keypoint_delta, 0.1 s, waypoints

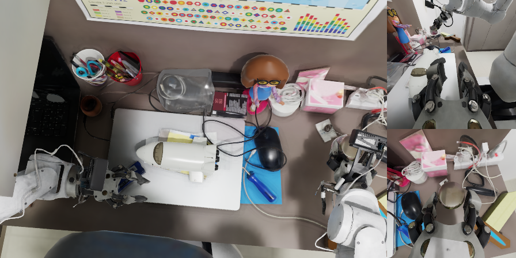R 381 901 168, 24 59 77, 95 0 -30, 69. L -116 895 69, 99 0 -12, -12 0 -99, 29. Camera 1029, 0 97 24, 100 0 0

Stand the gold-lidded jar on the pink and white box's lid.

R491475549507498498490498504 L500499500500502496501502504
